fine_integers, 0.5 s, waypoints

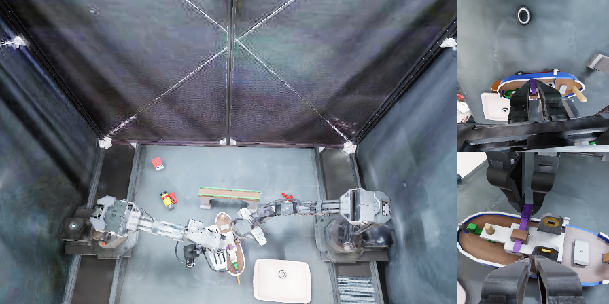R -24 -39 81, -36 62 -70, 86 50 -1, 2. L -69 25 84, 2 -2 -100, 96 28 1, 12. Camera -222 6 1251, 44 0 -90, 2 -100 1
-2374,-3935,8086,-11996,-20762,-4988,244,-6920,2529,8441,18640,24969,-44,1218

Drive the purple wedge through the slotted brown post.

-2652,-3663,8258,-12003,-20737,-5053,302,-6244,1016,8228,18432,24838,-401,0
